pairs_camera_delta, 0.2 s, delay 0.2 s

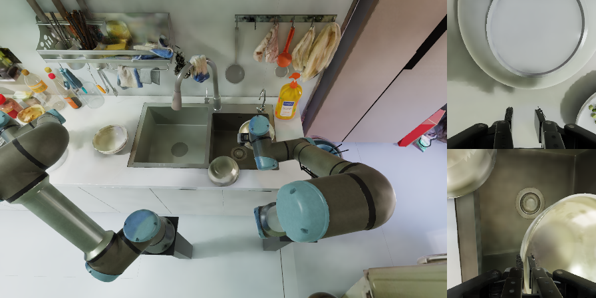R 165 -9 1114, 11 24 96, 3 -97 24, 7. L -998 -37 1173, -32 27 91, -55 73 -41, 29. Camera 1229, -2 -50 -87

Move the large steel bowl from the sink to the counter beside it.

R: position x=+7 y=+10 z=-27 rotation rx=+0.2 ry=+2.9 rz=+4.2 grip=-7 | L: position x=+0 y=+0 z=+0 grip=-1
